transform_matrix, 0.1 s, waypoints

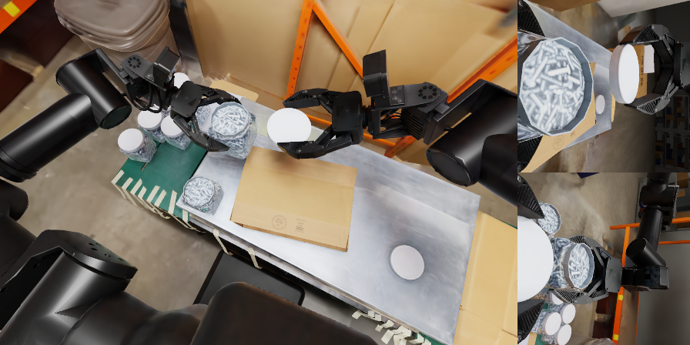R 408 127 471, -28 86 -43, 95 31 1, 90. L 389 216 397, 7 -92 -39, -100 -7 -2, 92. Camera 158 49 914, 30 15 -94, 45 -89 0
right matrix: -0.136 0.952 -0.276 0.408 0.404 0.308 0.862 0.127 0.905 0.005 -0.426 0.471; gripper: 0.090
left matrix: 0.007 -0.998 0.069 0.389 -0.386 -0.066 -0.920 0.216 0.923 -0.020 -0.385 0.397; gripper: 0.092

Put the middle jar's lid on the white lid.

right matrix: -0.115 0.967 -0.229 0.404 0.407 0.256 0.877 0.088 0.906 0.008 -0.423 0.463; gripper: 0.050
left matrix: 0.044 -0.996 0.082 0.377 -0.404 -0.093 -0.910 0.251 0.914 0.007 -0.406 0.375; gripper: 0.051
